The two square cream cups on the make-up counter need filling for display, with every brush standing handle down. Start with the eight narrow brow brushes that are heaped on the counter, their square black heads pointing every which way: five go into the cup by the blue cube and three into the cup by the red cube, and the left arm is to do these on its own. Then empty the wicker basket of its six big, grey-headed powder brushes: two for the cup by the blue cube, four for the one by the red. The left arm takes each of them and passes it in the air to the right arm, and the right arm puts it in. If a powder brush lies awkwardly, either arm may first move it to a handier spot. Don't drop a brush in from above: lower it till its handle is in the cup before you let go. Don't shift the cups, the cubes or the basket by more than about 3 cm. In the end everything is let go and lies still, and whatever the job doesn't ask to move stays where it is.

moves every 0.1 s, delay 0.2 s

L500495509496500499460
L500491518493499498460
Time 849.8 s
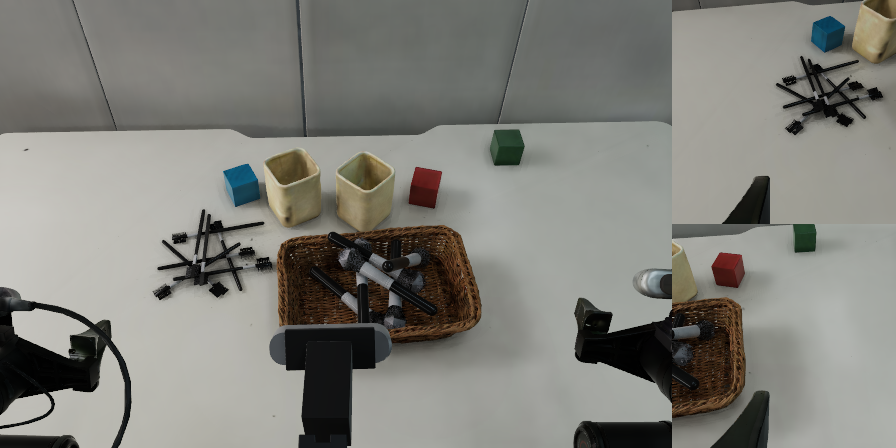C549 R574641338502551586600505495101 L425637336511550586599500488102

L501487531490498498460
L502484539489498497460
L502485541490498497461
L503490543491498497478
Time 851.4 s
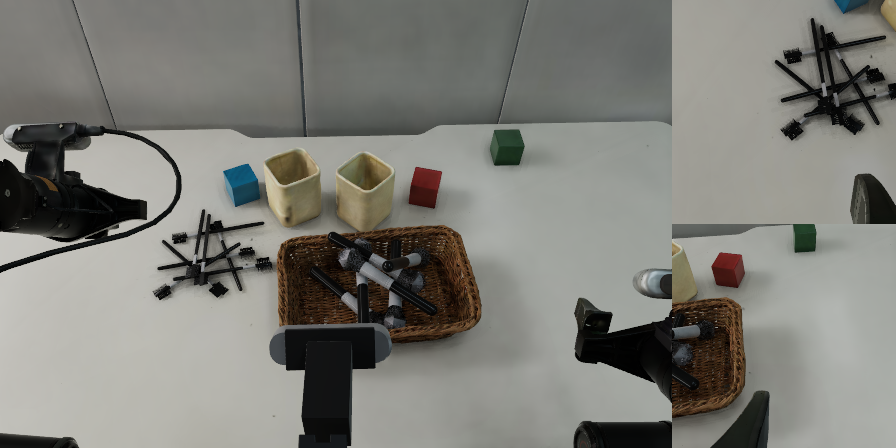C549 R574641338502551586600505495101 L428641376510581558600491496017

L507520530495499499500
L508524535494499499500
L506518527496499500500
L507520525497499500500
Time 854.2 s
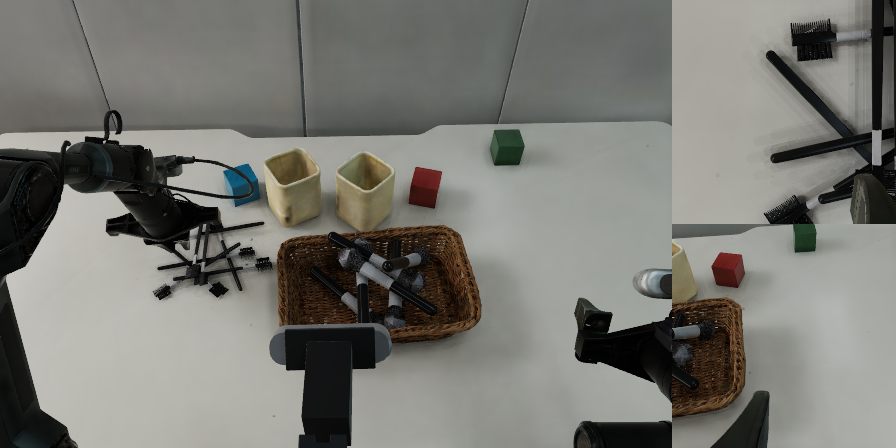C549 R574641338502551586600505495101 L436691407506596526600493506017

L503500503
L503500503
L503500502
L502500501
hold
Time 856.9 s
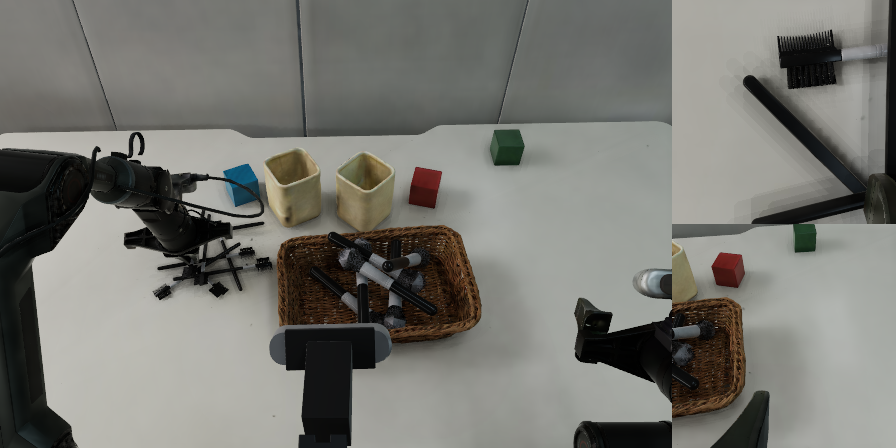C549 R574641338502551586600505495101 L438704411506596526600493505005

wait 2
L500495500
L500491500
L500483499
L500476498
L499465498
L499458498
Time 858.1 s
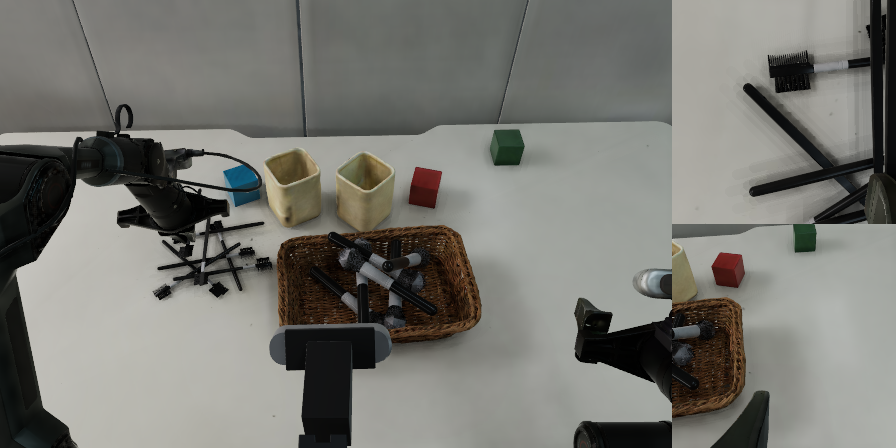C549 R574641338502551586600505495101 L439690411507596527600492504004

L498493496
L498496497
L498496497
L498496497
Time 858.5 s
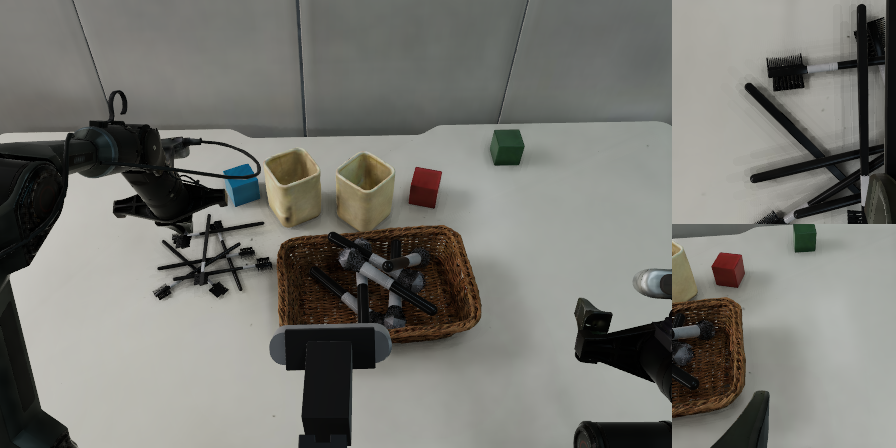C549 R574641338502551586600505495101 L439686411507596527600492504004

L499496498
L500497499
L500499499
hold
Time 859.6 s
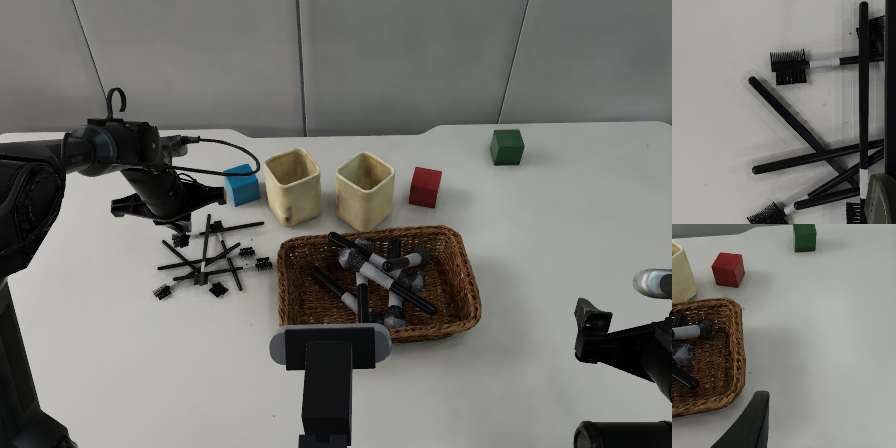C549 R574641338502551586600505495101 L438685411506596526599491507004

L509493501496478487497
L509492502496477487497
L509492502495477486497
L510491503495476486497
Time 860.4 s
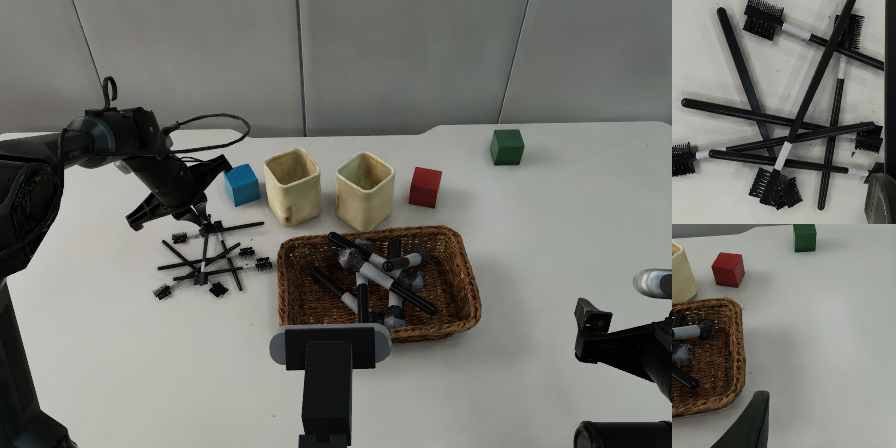C549 R574641338502551586600505495101 L445681412519595524582472550004

L511489506494477485497
L511489507493477485497
L511488508493478485497
L512488509492478484497
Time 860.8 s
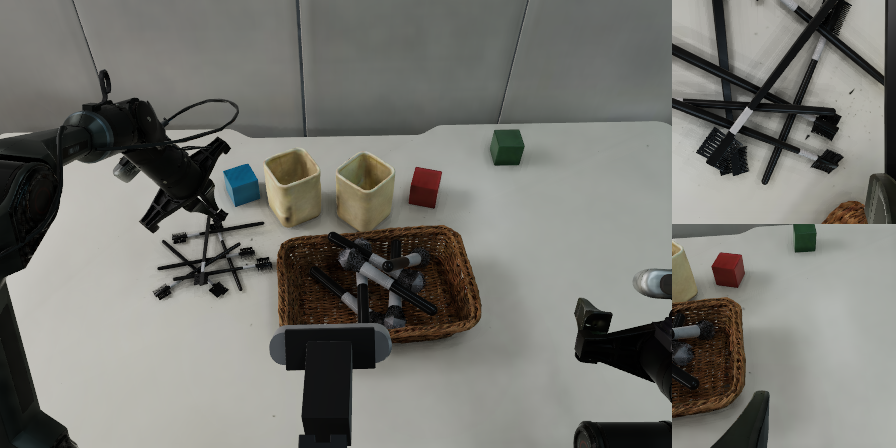C549 R574641338502551586600505495101 L449677413527593524562465570004

L512489510492478484497
L513490511491479484497
L514491512491479484497
L514491513490480484497
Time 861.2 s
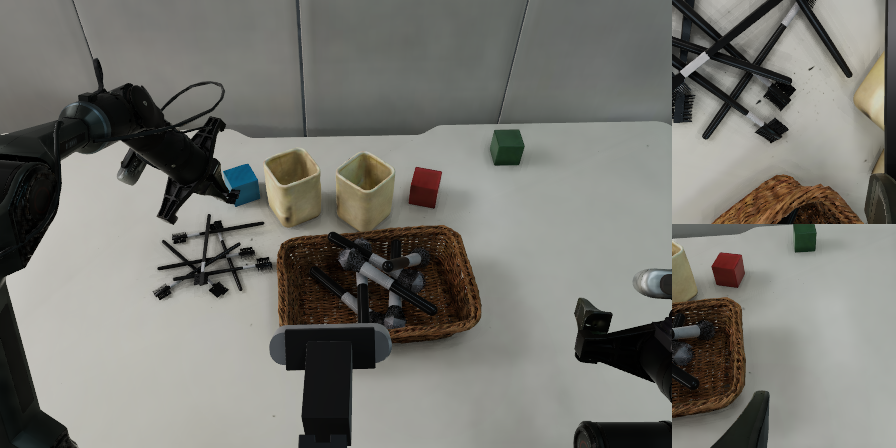C549 R574641338502551586600505495101 L453672416535590525538461584004

L514490513490480483497
L515489515490480483497
L515489516490480482497
L516487518490481482497
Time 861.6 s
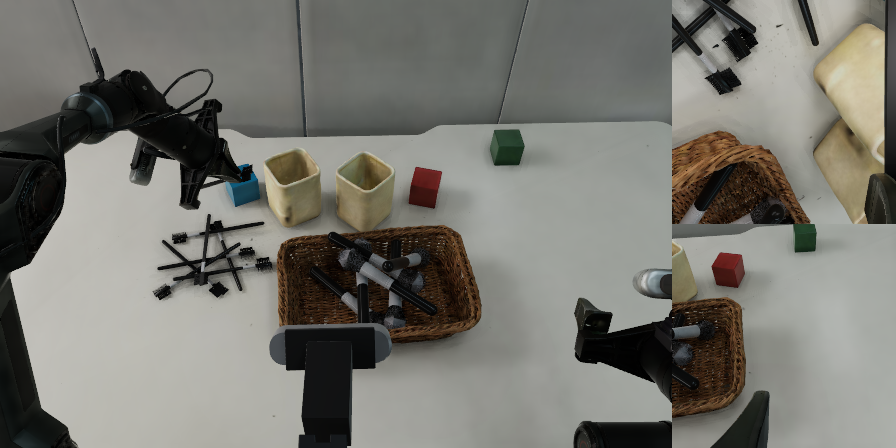C549 R574641338502551586600505495101 L458667420544585527513464592004

L516486518489482481497
L516485520489483481497
L517484520489483481497
L517483522489483480497
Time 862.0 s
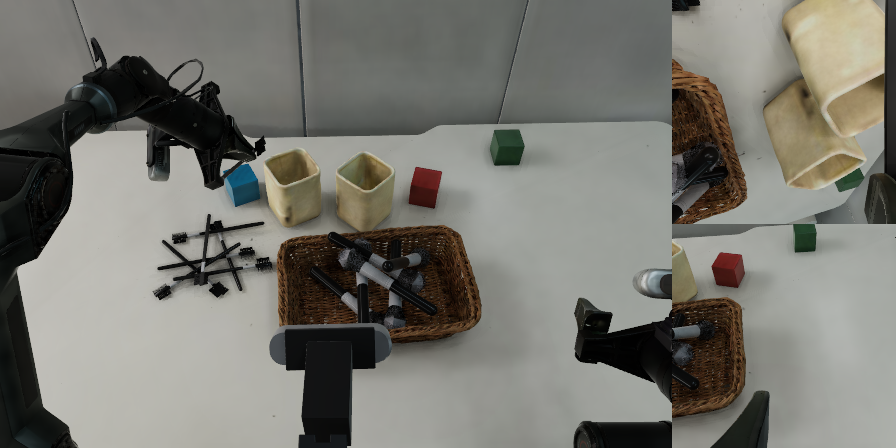C549 R574641338502551586600505495101 L463661426554579530488472595004

L517481523489484480497
L518479523489485479497
L518479523488486478497
L518477524488487478497
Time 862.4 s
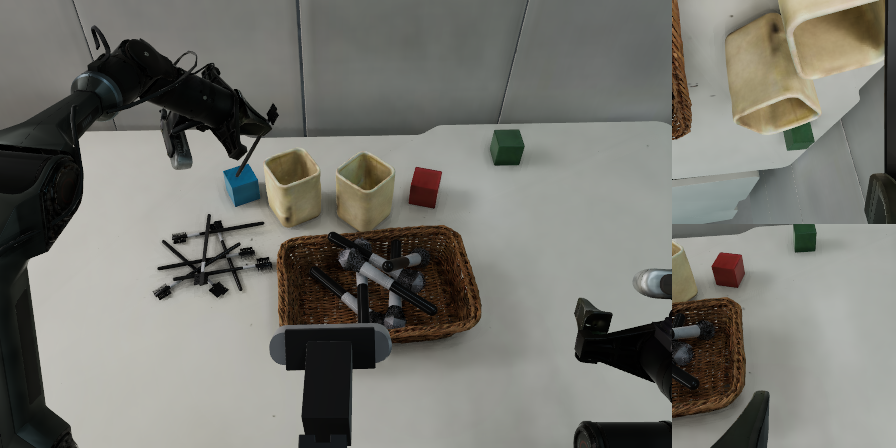C549 R574641338502551586600505495101 L469654433563570534467485593004

L518475525488488477497
L516480523489489478497
L515485521490491480497
L509505515493494486497
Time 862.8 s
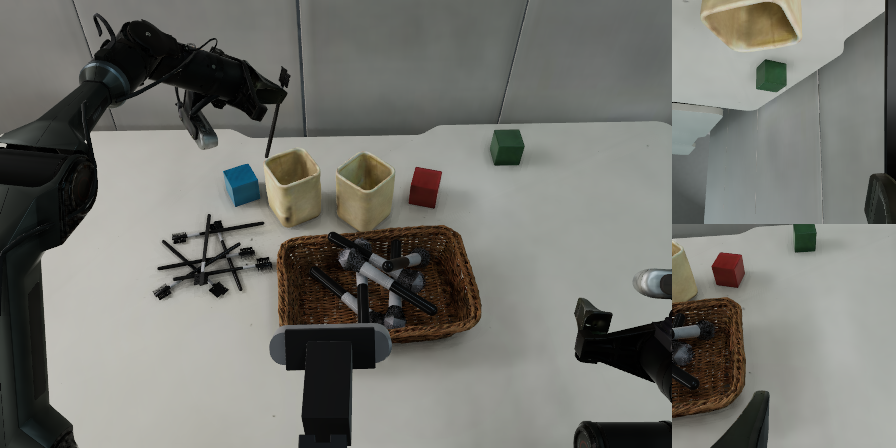C549 R574641338502551586600505495101 L476645441573558537452504588004

L505522510495497491497
L501537506497498495497
L499547505498498498497
L497551506
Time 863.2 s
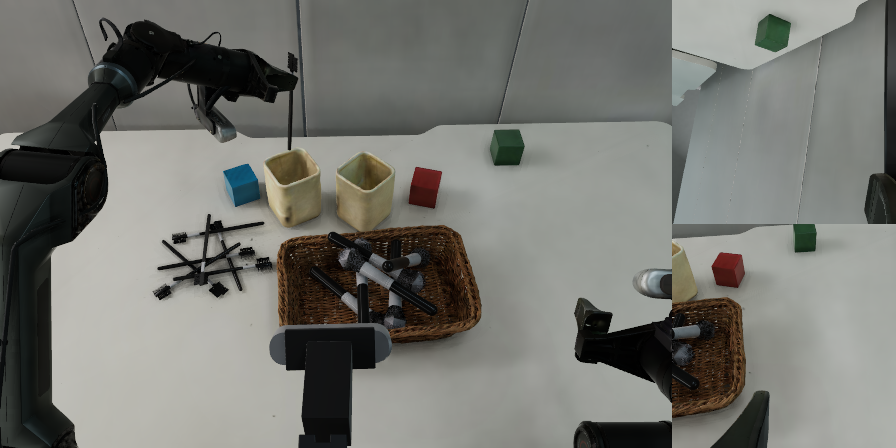C549 R574641338502551586600505495101 L480645444578549538449517584004

L497550506
L497536505
L497532504
L497529504
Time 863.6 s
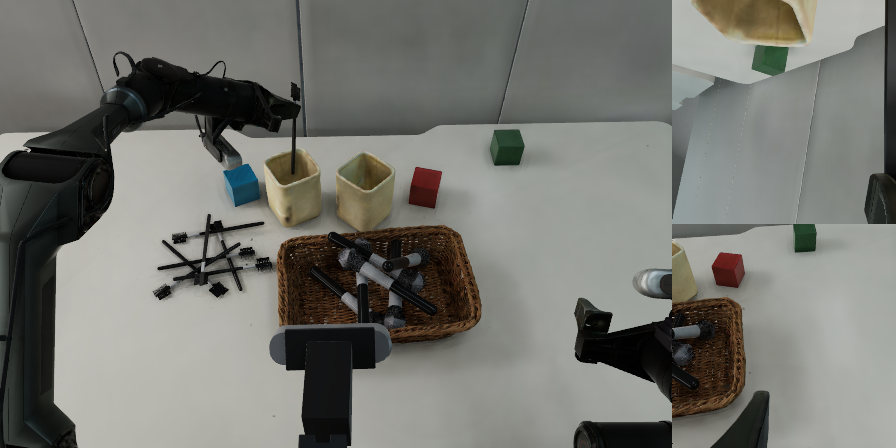C549 R574641338502551586600505495101 L480659444579549537449518584004

L497530504
L497527503
L496525503
L496522503
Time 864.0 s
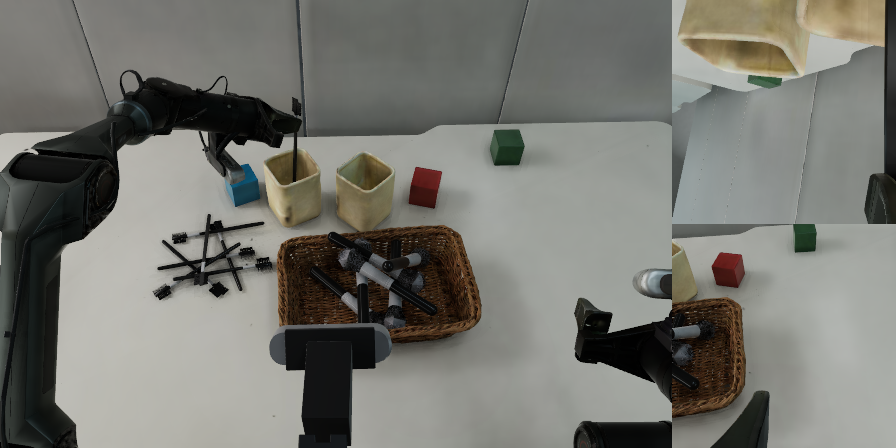C549 R574641338502551586600505495101 L480666445578549538449517584004

L496520502
L496519502
L496519502
L496519503
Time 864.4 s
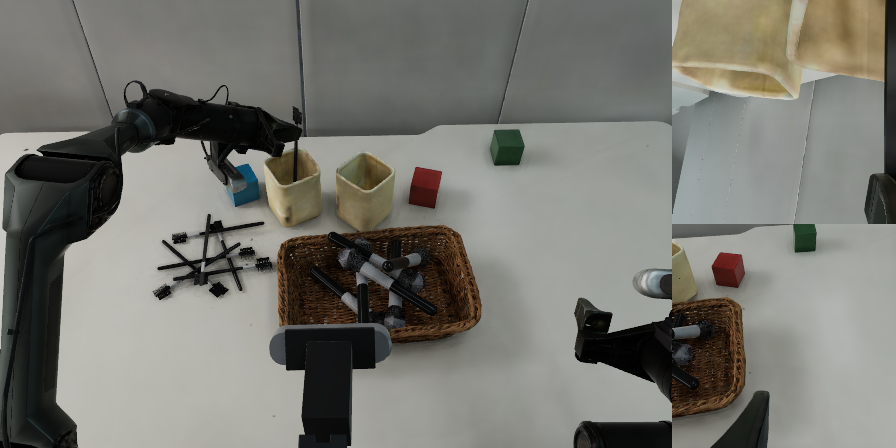C549 R574641338502551586600505495101 L480670445578549538449517584004

L496519502
L496516502
L496513502
L496511502
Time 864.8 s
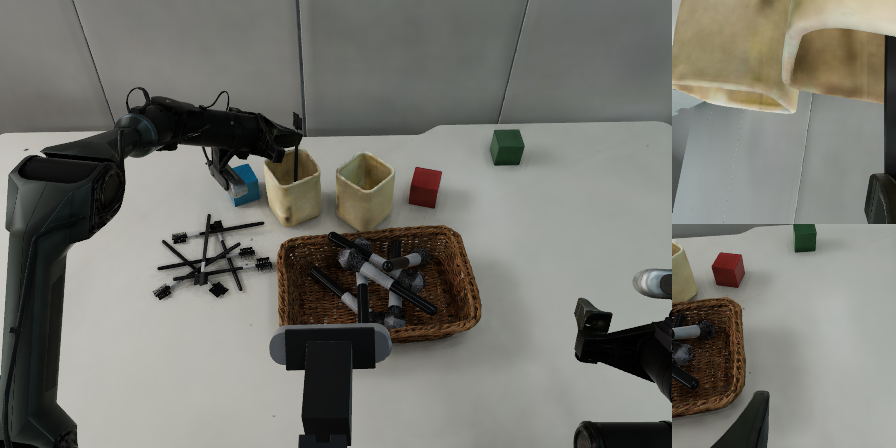C549 R574641338502551586600505495101 L480673445578549538449517584004

L496510502
L496509502
L496510502
L496508501
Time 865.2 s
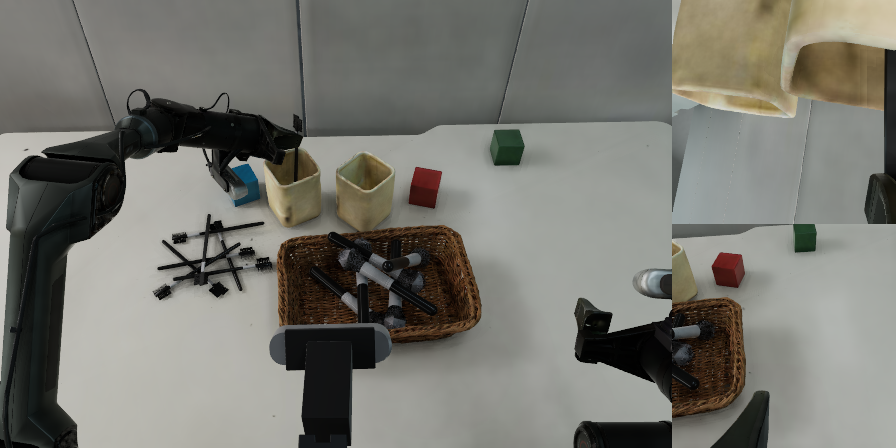C549 R574641338502551586600505495101 L480673445578549538448517584004

L497506501
L498502500
hold
hold
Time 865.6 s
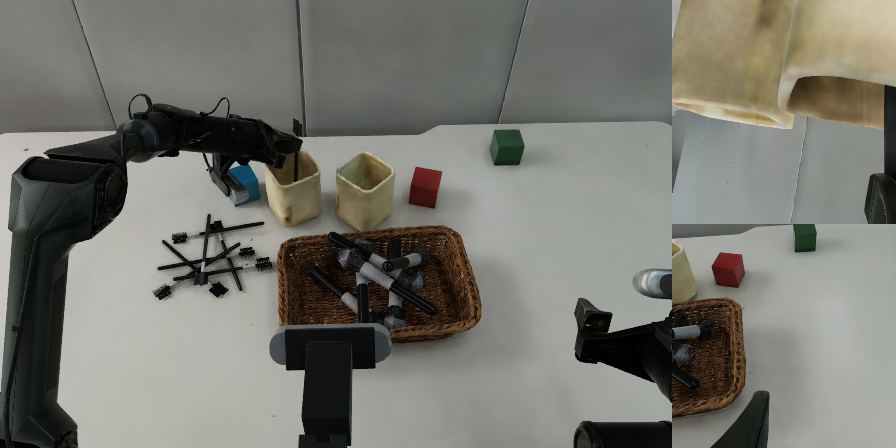C549 R574641338502551586600505495101 L480676445578549538448518583004

hold
hold
hold
L499499501500501500529
L498499501499501500529
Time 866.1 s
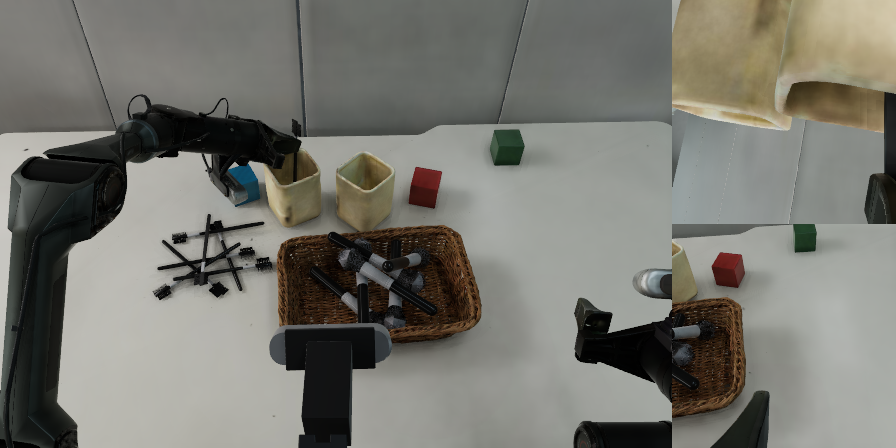C549 R574641338502551586600505495101 L479676445578549539447518583004

L498499501500501500520
hold
L495490495
L490482492
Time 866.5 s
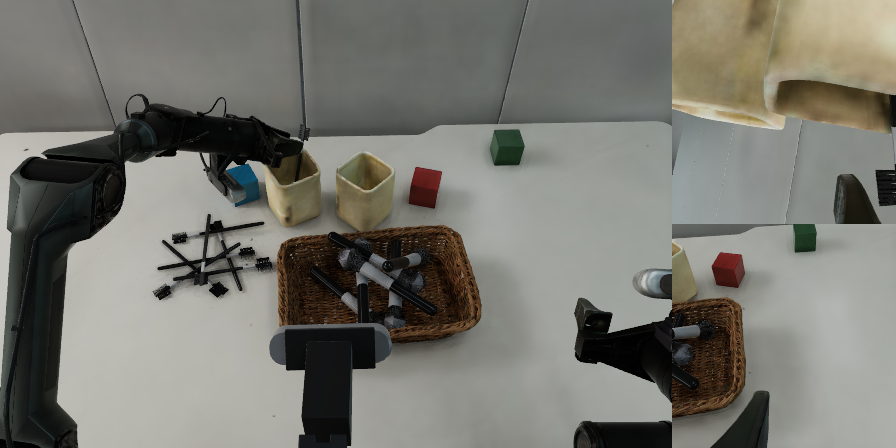C549 R574641338502551586600505495101 L478676446578549539447518583032

L482473486501504501500
L476465481502507503500
L479476479504512507494
L484490479506517511494
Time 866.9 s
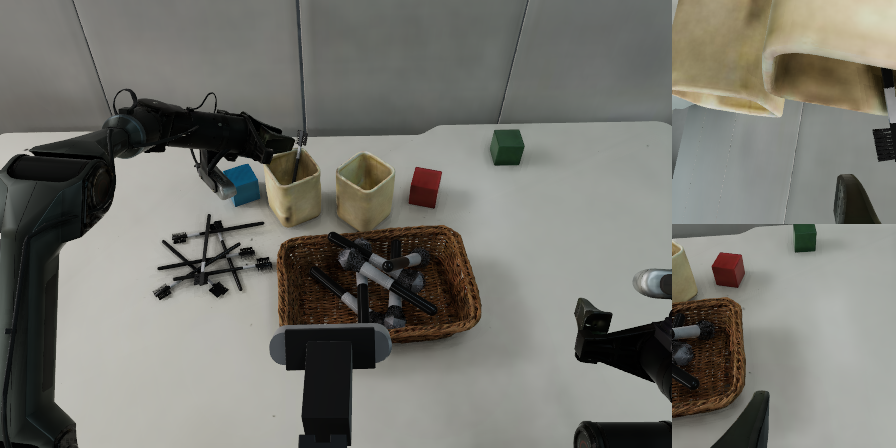C549 R574641338502551586600505495101 L474672444578549539448517583032

L489503479507520513500
L492506480509522514500
L492507482510522514500
L492508483510522514500
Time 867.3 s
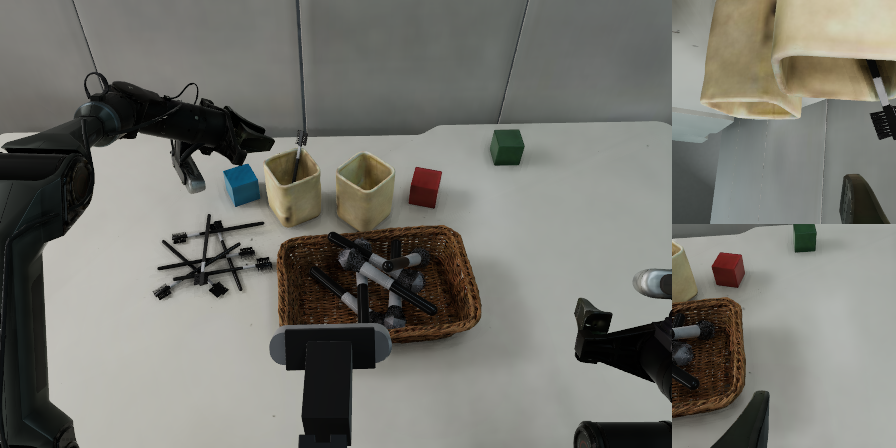C549 R574641338502551586600505495101 L468668439578555530460508591027

L490510484509522514500
L490512483509521514500
L489513483509521515500
L489513483509521515500
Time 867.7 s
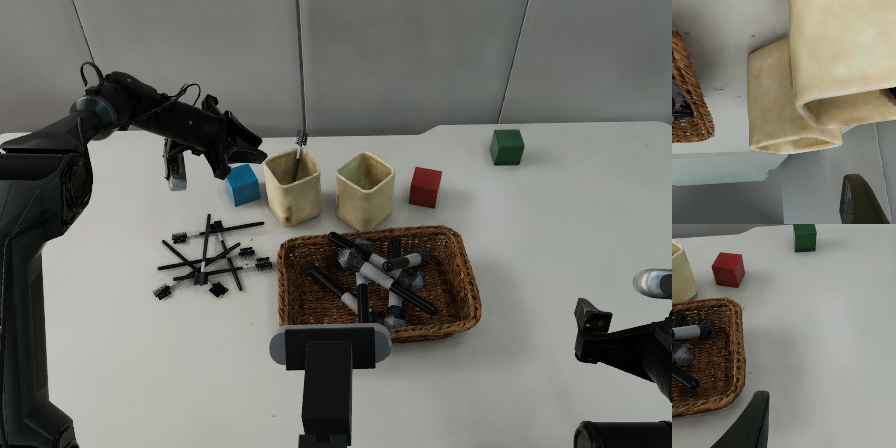C549 R574641338502551586600505495101 L465670434575564519481493598027

L489511484509522515500
L489510484509522514500
L489510484509522514500
L490510484509522515500
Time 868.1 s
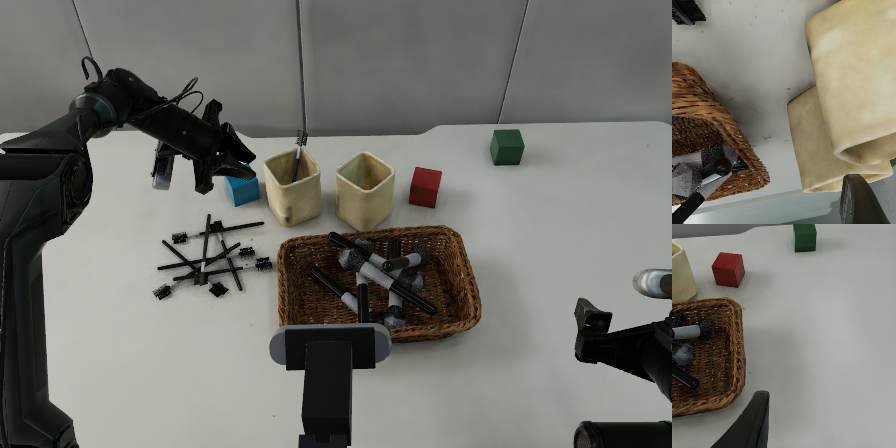C549 R574641338502551586600505495101 L461674430568573510504483598027

L491509484509522515500
L492508483509522515500
L492506483510522514500
L491507482509522514500
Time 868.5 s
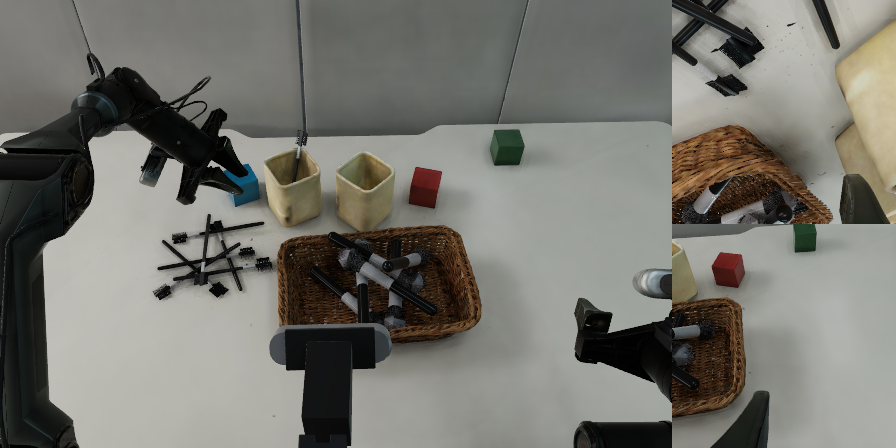C549 R574641338502551586600505495101 L457678426558582504528476593027

L491508483509522515500
L491508485510522515500
L490508486510522515500
L490507487511521515500
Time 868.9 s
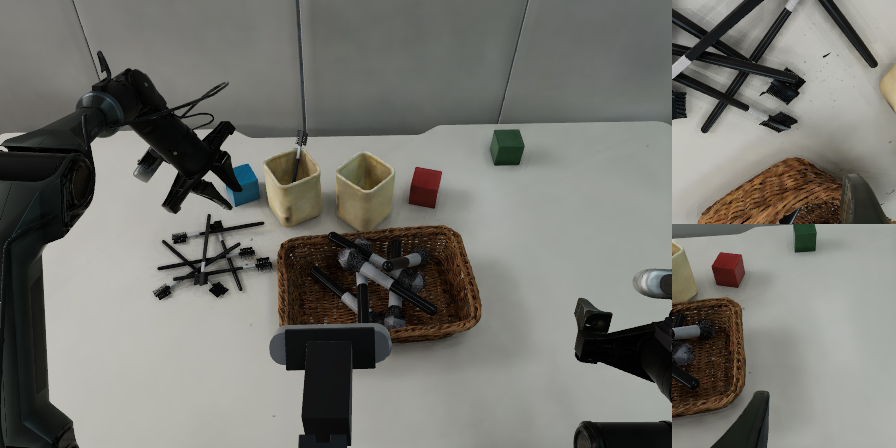C549 R574641338502551586600505495101 L455681420546589499552474582027

L489507488511521515500
L490507488511521515500
L490507489511521515500
L490507489511522515500
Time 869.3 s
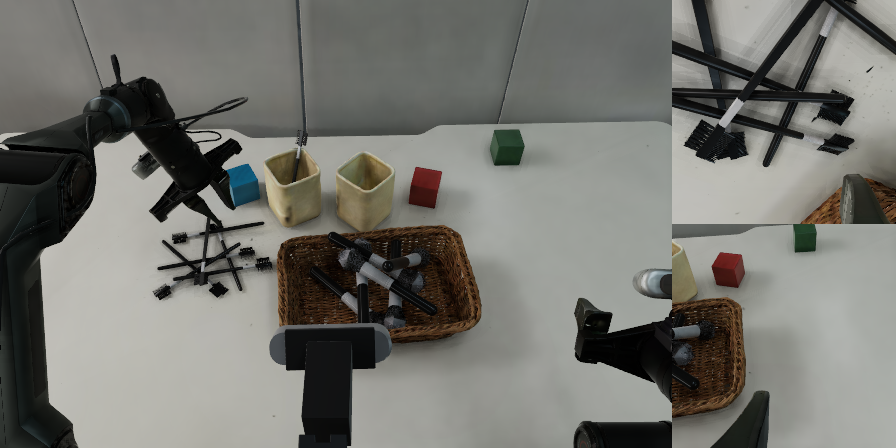C549 R574641338502551586600505495101 L451684415532595498572477565027

L490507490511522514500
L489507490511522514500
L489507490511521514500
L490506491511520514500
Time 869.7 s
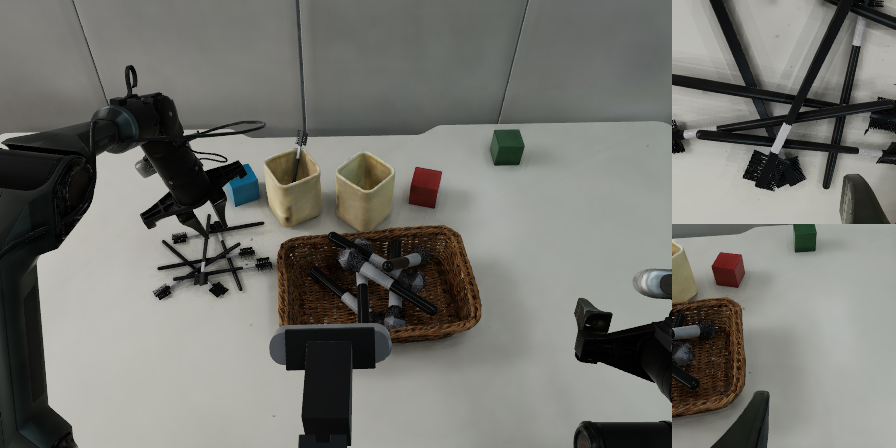C549 R574641338502551586600505495101 L448687411519598502587483545027

L494503495509515511500
L495501497508513509500
L496500498507512508500
L496501497507512508500
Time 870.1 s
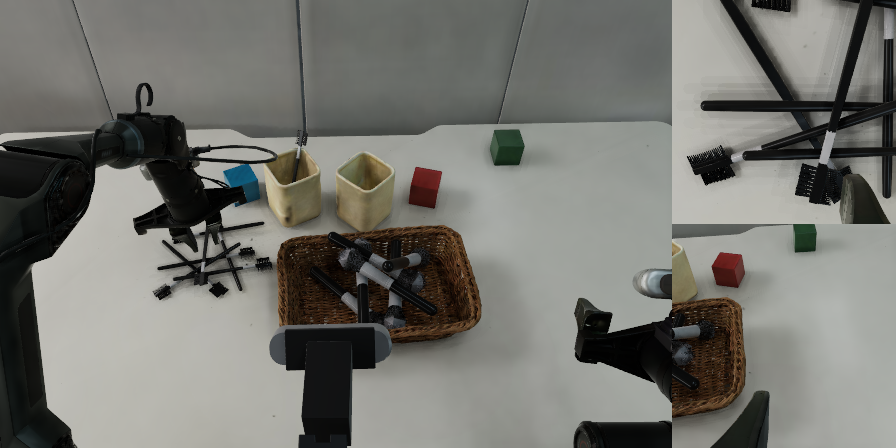C549 R574641338502551586600505495101 L445690407507599508596491527027

L496500498507511507500
L497500498506511506500
L497500498506511506500
L498500499506511506500
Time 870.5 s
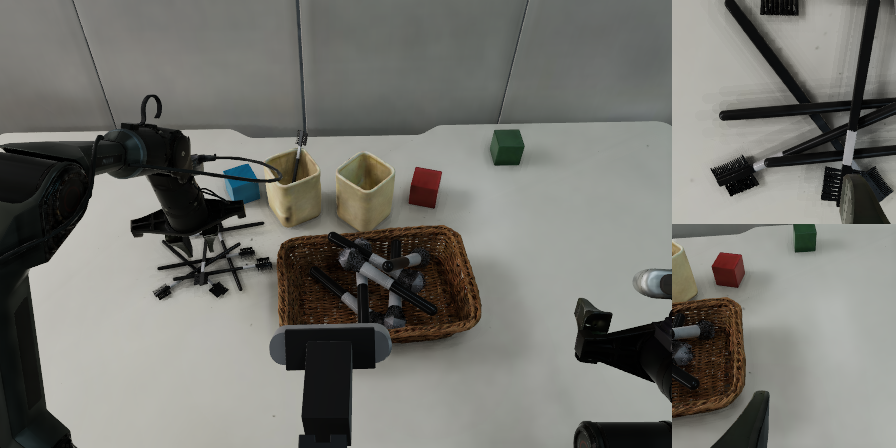C549 R574641338502551586600505495101 L444692405501599512598497517027

L499498500505508505500
L501497502504505503500
L502496503503503502500
L502496503502502501500
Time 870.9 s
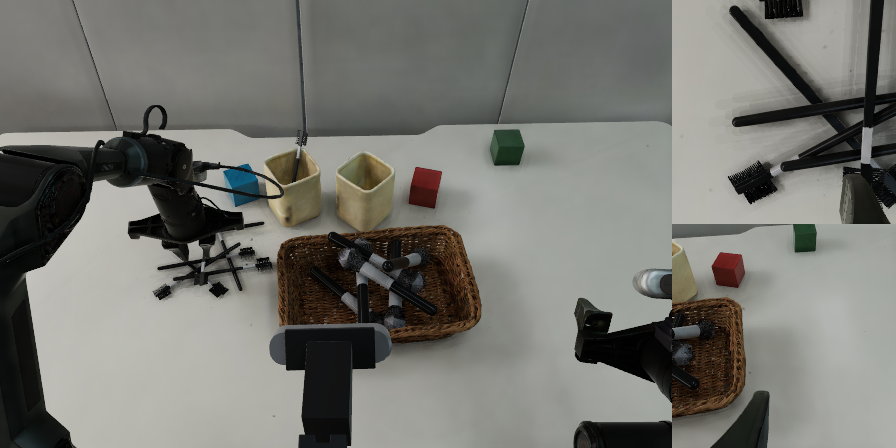C549 R574641338502551586600505495101 L442693403498599515600501509027

L502496503502502501500
L502496503502502501500
L502496503
L501497502
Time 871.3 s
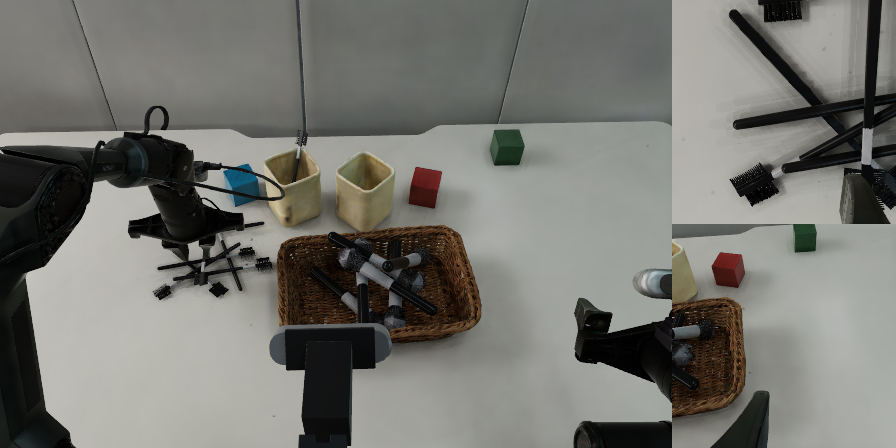C549 R574641338502551586600505495101 L442693404497599516600502507027

L501498502
L500498502
L500499501
hold
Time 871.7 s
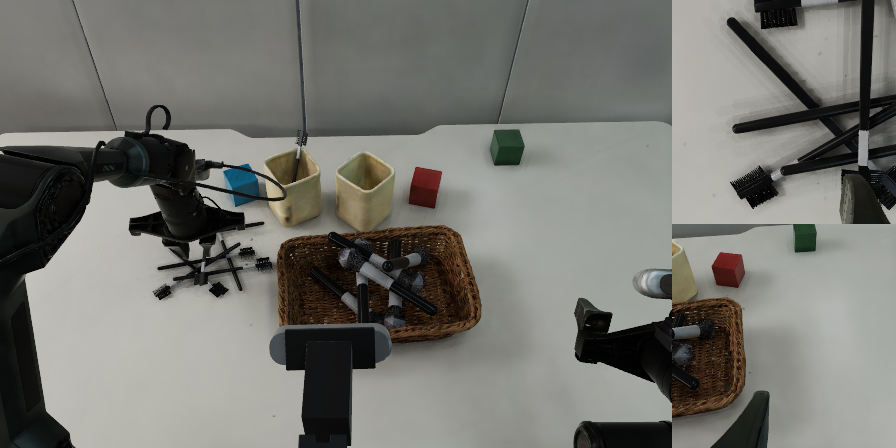C549 R574641338502551586600505495101 L443692404497598517600502506027

L500510503
L500521506
L500530507
L499536505
L498530503
L497524502
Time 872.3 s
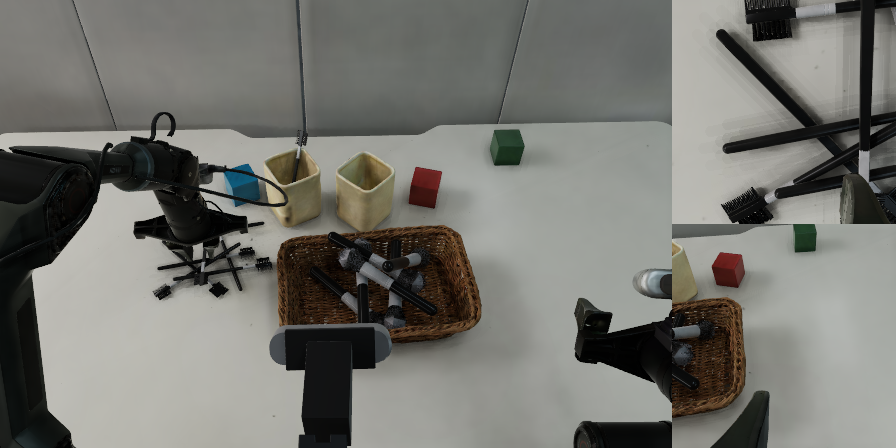C549 R574641338502551586600505495101 L444697406497598519600502506027

L496516500
L496511499
L496508498
L496507498
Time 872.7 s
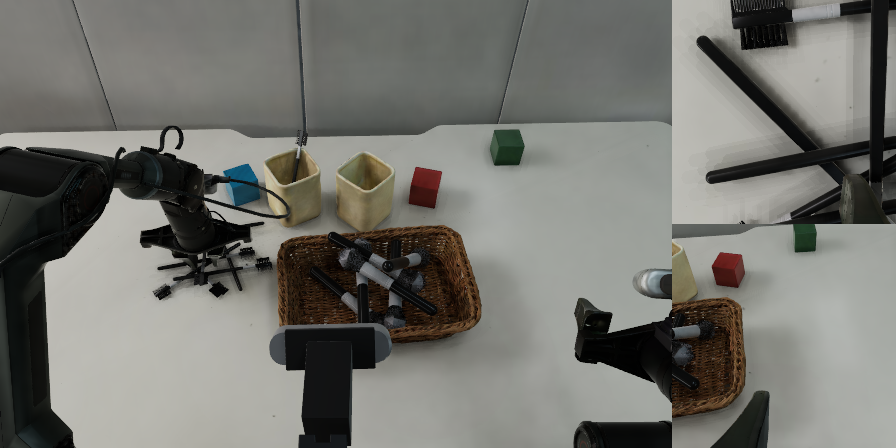C549 R574641338502551586600505495101 L444702407497598519600502505027

L496507498
L496507498
L497505498
L497503499
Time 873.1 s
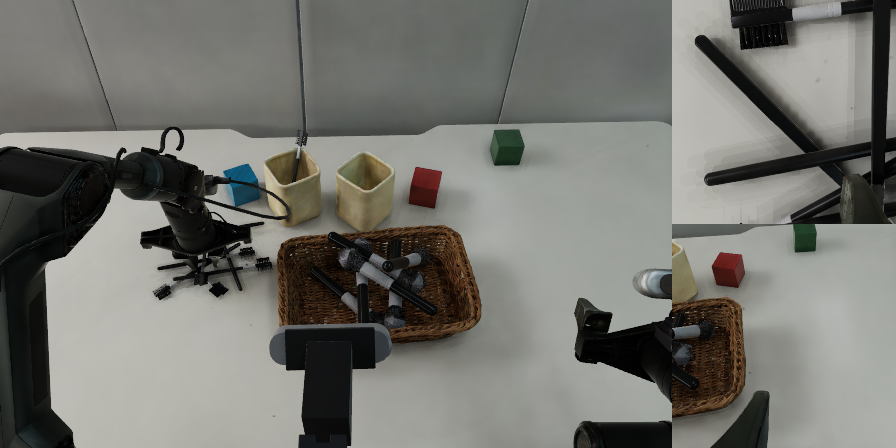C549 R574641338502551586600505495101 L444703407497598519600502505027

L498501500500500500474
L499501500500500500474
L500500499500500500488
hold
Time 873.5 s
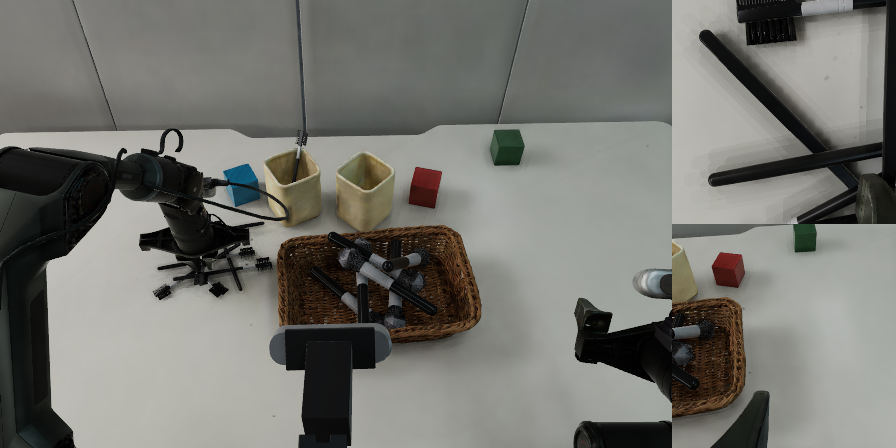C549 R574641338502551586600505495101 L443704407497598518600502506009

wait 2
L500496499
L500491499
L500484499
L500476498
L500465499
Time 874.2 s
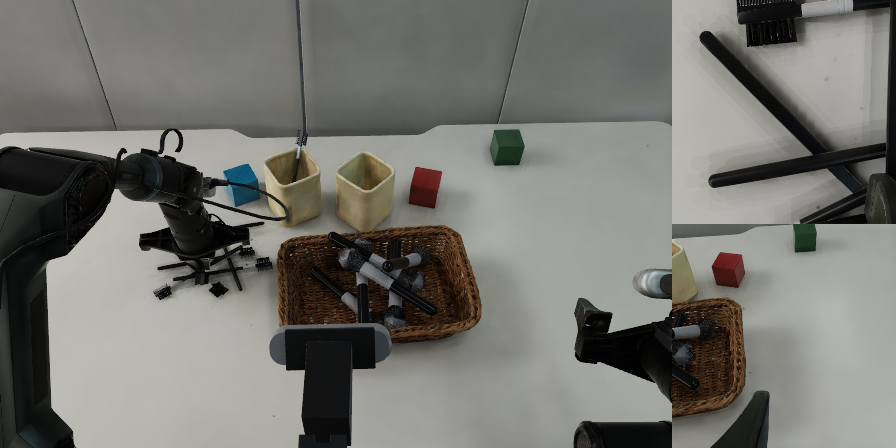C549 R574641338502551586600505495101 L443704407497598518600502506005

L500457500
L501455501
L502457500
L502470499
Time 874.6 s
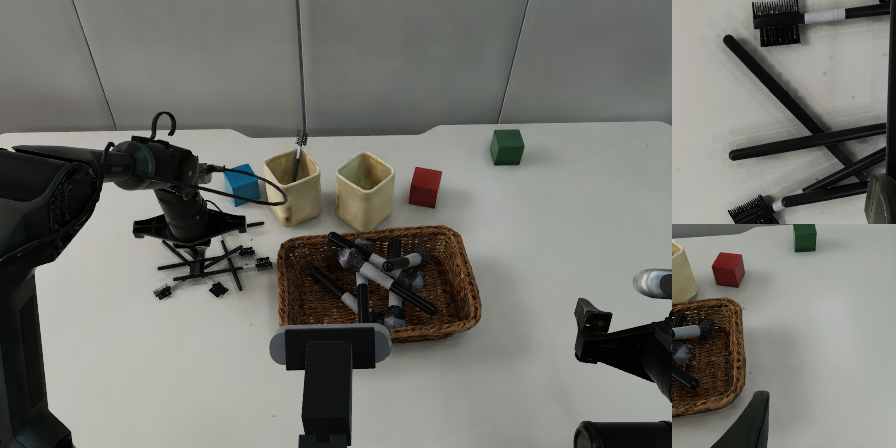C549 R574641338502551586600505495101 L442695407496598518600503506005

L502482499
L502491500
L502493500
L503493500
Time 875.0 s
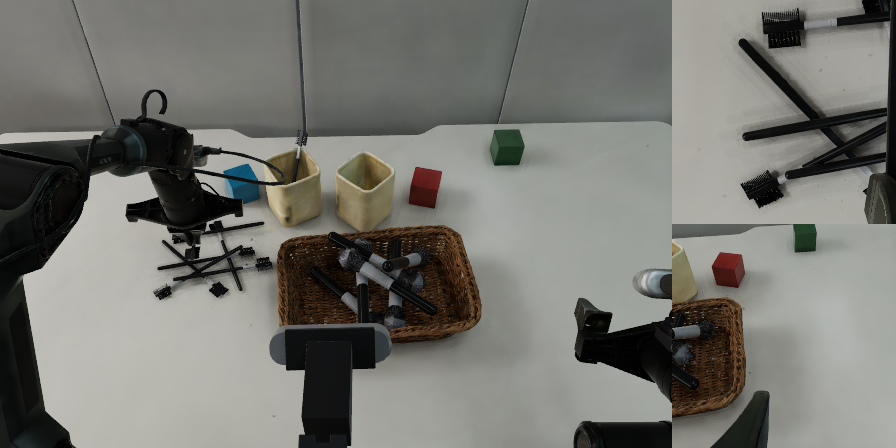C549 R574641338502551586600505495101 L442687406496598518600503506005

L503493500
L502494501
L501495501
L501498500
hold
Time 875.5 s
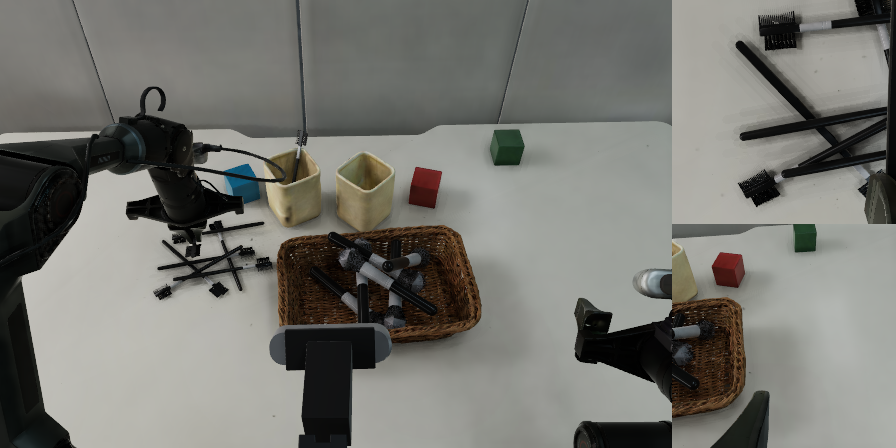C549 R574641338502551586600505495101 L443686407497598518600502506004

hold
hold
L502498502500497498497
L504495504500493496497
L507491507500488492497
